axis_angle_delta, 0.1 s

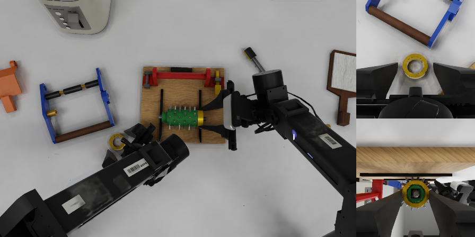R 336 -60 48, 0 87 -50, -100 -1 0, 42. L 275 161 16, 43 56 -71, 79 -61 -1, 61. Camera 160 5 759, 24 0 -97, 2 -100 0

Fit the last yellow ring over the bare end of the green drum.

right position: 0.0 0.0 0.0; rotation: -0.79 -0.55 -0.27 0.1; gripper: 0.0
left position: 0.0 0.0 0.0; rotation: -0.13 -0.96 -0.26 0.1; gripper: 5.8
